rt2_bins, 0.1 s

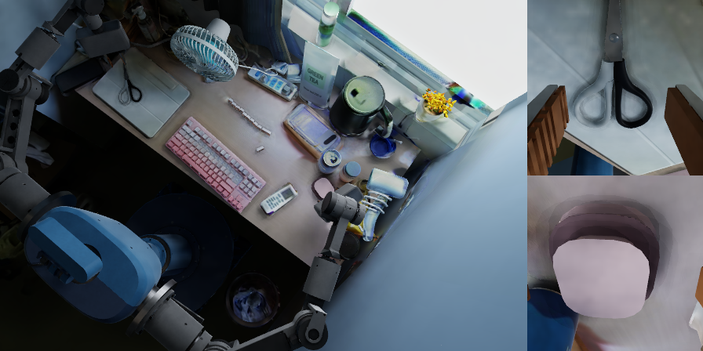R 554 -367 64, 14 25 -96, -95 30 -7, 68. L 460 475 105, -17 -23 -96, 81 -59 0, 39. Camera 304 -301 1421, 12 11 -99, 63 -78 -1

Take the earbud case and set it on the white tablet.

0 130 132 122 128 128 128 0 128 128 128 128 128 128 105
